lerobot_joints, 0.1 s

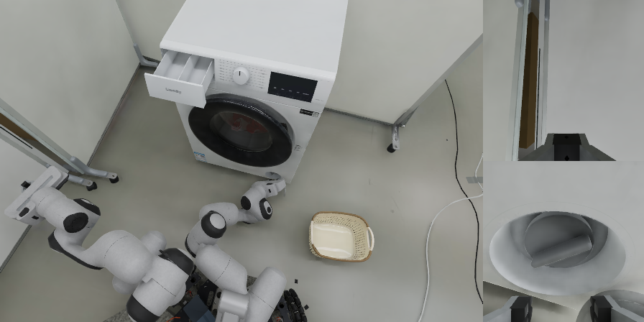R joints 71 72 -54 -131 23 206 58, 605 -195 85, 78 -40 -49, 1 -77 64, 45. L joints 76 -51 -6 -161 -14 192 -127, 121 647 615, 25 96 -13, -97 25 0, 0. Camera 12 -168 1444, 44 12 -89, 27 -96 0
{"right_j1.pos": 71.3, "right_j2.pos": 71.7, "right_j3.pos": -53.5, "right_j4.pos": -130.8, "right_j5.pos": 23.2, "right_j6.pos": 206.3, "right_j7.pos": 57.6, "right_grip.pos": 58, "left_j1.pos": 75.6, "left_j2.pos": -50.9, "left_j3.pos": -6.0, "left_j4.pos": -160.8, "left_j5.pos": -13.7, "left_j6.pos": 192.5, "left_j7.pos": -126.8, "left_grip.pos": 0}

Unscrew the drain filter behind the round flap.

{"right_j1.pos": 71.9, "right_j2.pos": 69.8, "right_j3.pos": -54.1, "right_j4.pos": -130.6, "right_j5.pos": 23.5, "right_j6.pos": 206.1, "right_j7.pos": 57.1, "right_grip.pos": 58, "left_j1.pos": 75.6, "left_j2.pos": -50.9, "left_j3.pos": -6.0, "left_j4.pos": -160.8, "left_j5.pos": -13.7, "left_j6.pos": 192.5, "left_j7.pos": -126.8, "left_grip.pos": 0}
